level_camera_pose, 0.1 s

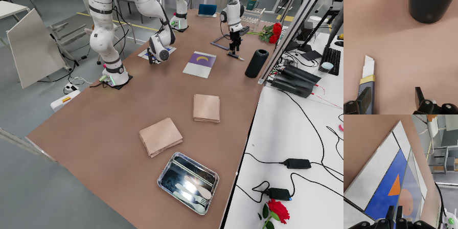R -140 707 1190, -24 47 85, -13 -88 45, 8. L 539 684 1165, 30 91 -28, -68 0 -73, 65. Camera 767, -1 80 59, 100 1 0
R465677547476547585487412545008 L635671541530591472432500427065

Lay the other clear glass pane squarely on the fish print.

R465678548475547585488412545000 L635671541530591472432500427066
